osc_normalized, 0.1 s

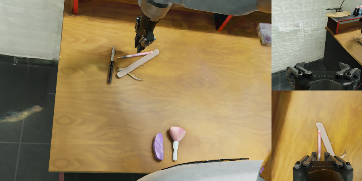R 568 -57 47, 0 0 -100, -98 -19 0, 21. L 298 588 283, 72 -39 -57, -47 -88 1, 102. Camera 5 197 849, 44 -25 -86, -11 -97 22

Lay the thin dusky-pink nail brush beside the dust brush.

[-0.002, 0.000, -0.048, -0.006, 0.006, 0.013, 0.59, 0.000, 0.000, 0.000, 0.000, 0.000, 0.000, -1.00]
